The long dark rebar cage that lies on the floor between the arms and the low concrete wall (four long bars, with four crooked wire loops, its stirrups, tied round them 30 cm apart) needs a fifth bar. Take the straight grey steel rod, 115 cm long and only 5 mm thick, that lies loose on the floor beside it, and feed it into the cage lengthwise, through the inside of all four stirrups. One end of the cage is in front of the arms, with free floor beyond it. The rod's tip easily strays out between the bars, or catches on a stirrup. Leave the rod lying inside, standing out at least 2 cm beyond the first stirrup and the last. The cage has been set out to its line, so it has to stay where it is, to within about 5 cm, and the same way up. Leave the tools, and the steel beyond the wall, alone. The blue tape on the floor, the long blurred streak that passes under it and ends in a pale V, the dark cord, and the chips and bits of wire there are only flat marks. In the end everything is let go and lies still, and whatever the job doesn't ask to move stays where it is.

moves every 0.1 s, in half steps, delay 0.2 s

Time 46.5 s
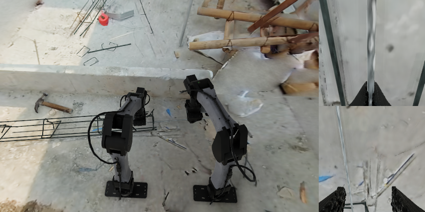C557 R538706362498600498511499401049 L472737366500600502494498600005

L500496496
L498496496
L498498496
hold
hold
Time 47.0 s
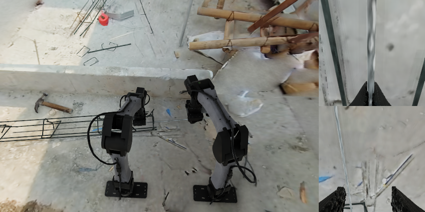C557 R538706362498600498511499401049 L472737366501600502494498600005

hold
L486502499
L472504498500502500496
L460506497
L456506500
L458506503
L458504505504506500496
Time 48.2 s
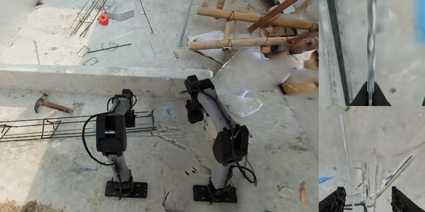C557 R539706362499600499511499401049 L455738363501600499493501600005

L435504513504506502496
L435506509502506500496
L436508507498506500496
L436508507
L439508509498506500496
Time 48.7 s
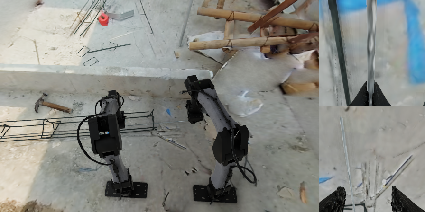C557 R539706362499600499511499401049 L442738360501600499493501600005

L457510512498506500496
L461512515500506500496
L465512519
L462512521502504502496
L464514523
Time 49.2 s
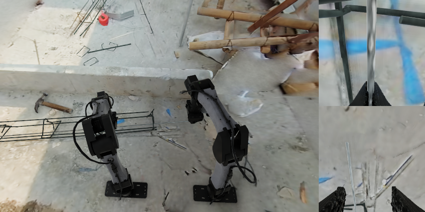C557 R539706362499600499511499401049 L433738359502600499495501600005

L474514522
L478516522504502502496
L478516522
L474518520504498502496
L474520520506498502496
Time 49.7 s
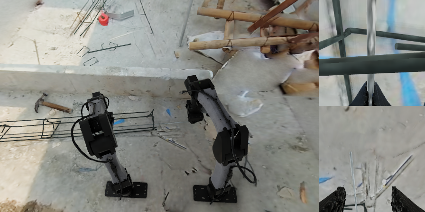C557 R539706362499600499511499401049 L429738359502600499495501600005

L476522520506498502496
L480522524506500502496
L486522525506500502496
L490522525
L490520527
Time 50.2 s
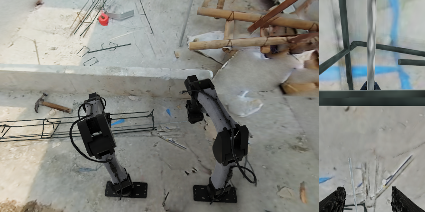C557 R539706362499600499511499401049 L426738358502600499494501600005

L490522525
L490522525
L490522525
L490522525
L490522525
L492518523
L493510519
L495502512
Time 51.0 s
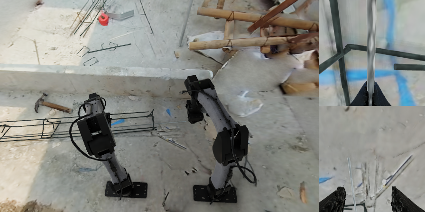C557 R539706362499600499511499401049 L426740359502600500494500600005

L495498510
L497498508
L497498508
L497498508
L496498506
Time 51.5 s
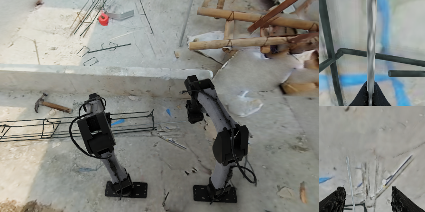C557 R539706362499600499511499401049 L425741360502600501494499600005

L496498506
L496498506
L496498506
L497498508
L496498506
L496498506
L498498506
L498498506500500502520
L498498506500500502520
L498498506500500502515
L498498506
L496498506
L496498506
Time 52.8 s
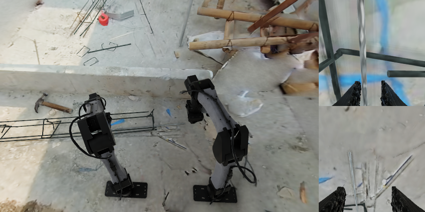C557 R539706362499600499511499401049 L425741360502600501494499600023

L498498504
hold
L504478498496500500500
L509456491494500498500
L515430491492502499500
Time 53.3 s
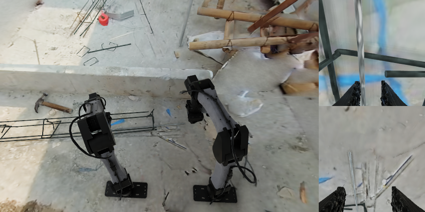C557 R539706362499600499511499401049 L425740361501600502494498600023

L519410488492502499500
L525398484492502499500
L532392477492502499500
L543388458492502499500
L549386442494500498500
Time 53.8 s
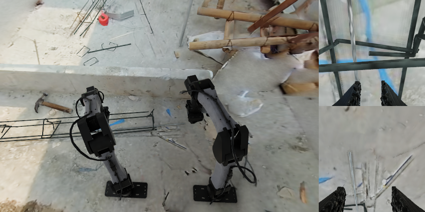C557 R539706362499600499511499401049 L425728364501600502495498600023

L554394427
L556404421496498500500
L549422432
L542440442498498500500
L529464456494498498500
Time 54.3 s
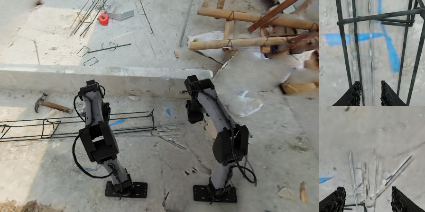C557 R539706362499600499511499401049 L431711358500600504497496600023

L521480464494498498500
L518486470494498498500
L518486472
L518486472
L518486472
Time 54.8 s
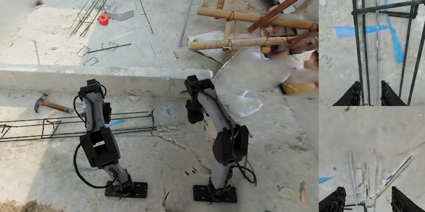C557 R539706362499600499511499401049 L433708355500600504497496600023

L518486472
L518486472
L514488475
L509496481
L505504488
L503508492
L502506494
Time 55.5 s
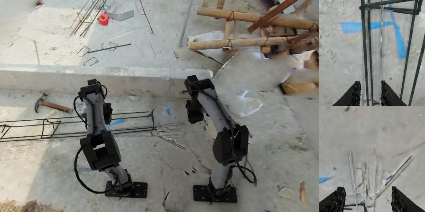C557 R539706362499600499511499401049 L435706353500600504496496600023

L502506494
L502506496
L502506496
L502506496
L502506496
L502506496
L502506496
L500506496
L500504498
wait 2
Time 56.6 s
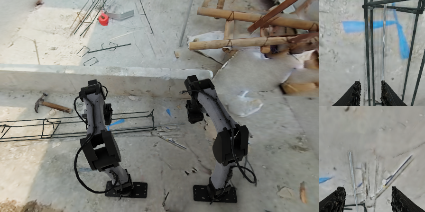C557 R539706362499600499511499401049 L435706352501600502496498600023

hold
hold
hold
hold
hold
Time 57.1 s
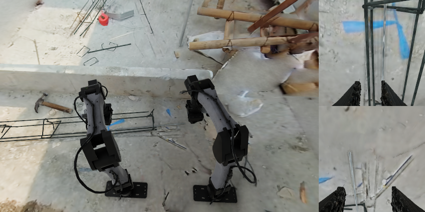C557 R539706362499600499511499401049 L435706352501600502496498600023

hold
hold
hold
hold
hold
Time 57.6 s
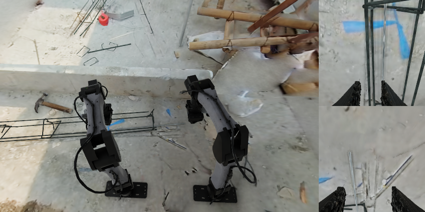C557 R539706362499600499511499401049 L435706352501600502496498600023

done
